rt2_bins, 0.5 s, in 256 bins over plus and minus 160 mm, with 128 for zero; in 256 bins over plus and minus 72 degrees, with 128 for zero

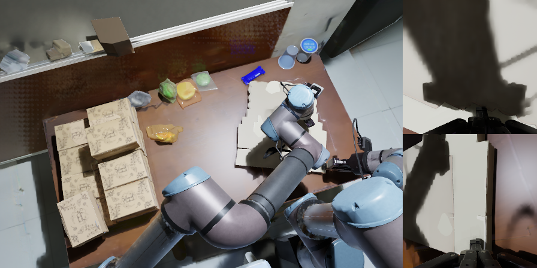R 281 -447 36, 24 53 -82, -34 -74 -58, 0. L 497 -454 37, 3 -40 -92, 100 9 0, 0. Camera 215 66 1146, 28 -9 -95, -30 -96 0

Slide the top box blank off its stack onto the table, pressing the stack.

0 128 128 128 128 128 128 255 130 144 127 128 128 129 255
